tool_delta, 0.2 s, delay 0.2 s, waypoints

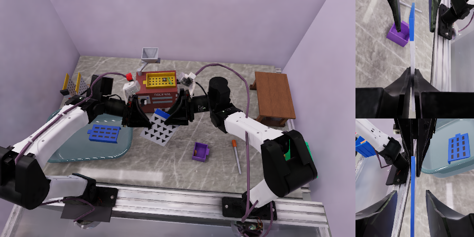R -32 614 355, -99 4 -12, -9 49 87, 39. L -99 633 343, 96 26 -8, 6 -48 -87, 4. Camera 849, 1 87 50, 100 -1 0

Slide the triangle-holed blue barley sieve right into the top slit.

R501502500500501499501 L500500500500500501496
